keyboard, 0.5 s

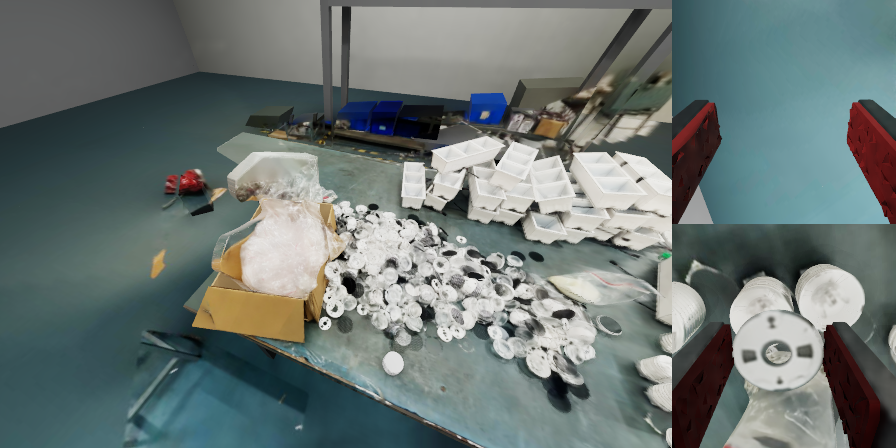R 690 460 74, 4 100 0, 57 -2 82, 33. L -725 311 111, -73 68 6, 67 70 25, 46. Base. Camera 600, 0 72 69, 100 0 0

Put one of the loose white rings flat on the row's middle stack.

R> d23 f5 s29 e2 j2 x4 L> x2 B 0 0 -0.1
